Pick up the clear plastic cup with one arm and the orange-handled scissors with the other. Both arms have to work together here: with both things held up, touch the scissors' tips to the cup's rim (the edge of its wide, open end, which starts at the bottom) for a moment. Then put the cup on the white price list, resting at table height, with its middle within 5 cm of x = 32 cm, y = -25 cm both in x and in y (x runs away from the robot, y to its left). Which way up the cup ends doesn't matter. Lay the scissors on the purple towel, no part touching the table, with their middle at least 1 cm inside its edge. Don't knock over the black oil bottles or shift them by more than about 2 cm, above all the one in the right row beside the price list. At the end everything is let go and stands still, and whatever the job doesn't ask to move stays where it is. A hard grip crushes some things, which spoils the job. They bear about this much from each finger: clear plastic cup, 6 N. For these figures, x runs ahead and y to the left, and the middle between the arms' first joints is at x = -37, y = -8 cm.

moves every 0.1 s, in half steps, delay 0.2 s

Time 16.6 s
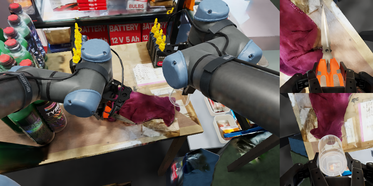C555 R552652365500600500498500600060 L486673353500600500460500409053

L597484562500466500490
L577490545500474500490
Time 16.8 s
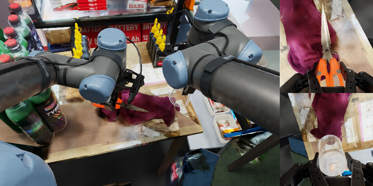C555 R552652365500600500498500600060 L496670360500600500472500404053

L549494527500484500490
L522500513500492500490
